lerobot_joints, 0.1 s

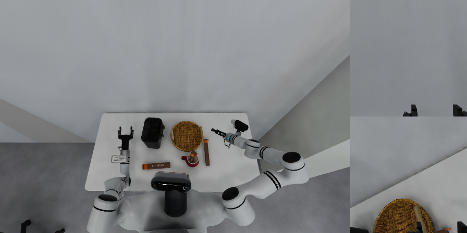R joints 42 41 14 98 43 -1 -76, 433 -301 206, 60 28 -75, -24 -83 -50, 58. L joints -23 -120 150 10 -76 86 0, 477 288 234, 96 -1 27, 1 -100 -7, 62. Camera -28 -29 1269, 49 0 -87, -5 -100 -2
{"right_j1.pos": 41.5, "right_j2.pos": 41.2, "right_j3.pos": 14.4, "right_j4.pos": 98.0, "right_j5.pos": 43.2, "right_j6.pos": -1.2, "right_j7.pos": -75.9, "right_grip.pos": 94, "left_j1.pos": -23.5, "left_j2.pos": -120.2, "left_j3.pos": 150.3, "left_j4.pos": 9.6, "left_j5.pos": -75.7, "left_j6.pos": 85.6, "left_j7.pos": 0.0, "left_grip.pos": 100}

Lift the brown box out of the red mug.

{"right_j1.pos": 46.8, "right_j2.pos": 41.2, "right_j3.pos": 17.2, "right_j4.pos": 106.2, "right_j5.pos": 46.3, "right_j6.pos": -16.6, "right_j7.pos": -72.7, "right_grip.pos": 92, "left_j1.pos": -23.5, "left_j2.pos": -120.2, "left_j3.pos": 150.3, "left_j4.pos": 9.6, "left_j5.pos": -75.7, "left_j6.pos": 85.6, "left_j7.pos": 0.0, "left_grip.pos": 100}
